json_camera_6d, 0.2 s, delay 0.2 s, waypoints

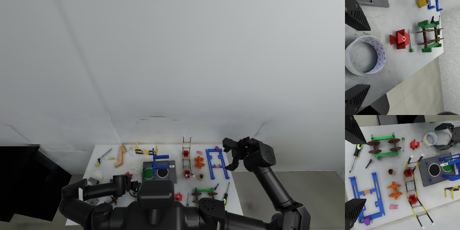R 329 291 933, -29 61 74, 18 -72 67, 108. L -81 617 1055, 73 59 35, -26 72 -65, 108. Camera 1232, 2 -67 -74
{"right": {"position": [0.329, 0.291, 0.933], "rotation": [-0.939, -0.329, -0.104, 0.180, -0.724, 0.666], "gripper": 0.108}, "left": {"position": [-0.081, 0.617, 1.055], "rotation": [0.633, -0.380, -0.674, -0.261, 0.715, -0.648], "gripper": 0.108}}

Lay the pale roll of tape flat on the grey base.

{"right": {"position": [0.328, 0.291, 0.933], "rotation": [-0.940, -0.324, -0.108, 0.175, -0.729, 0.661], "gripper": 0.108}, "left": {"position": [-0.073, 0.626, 1.060], "rotation": [0.637, -0.380, -0.671, -0.261, 0.713, -0.651], "gripper": 0.108}}
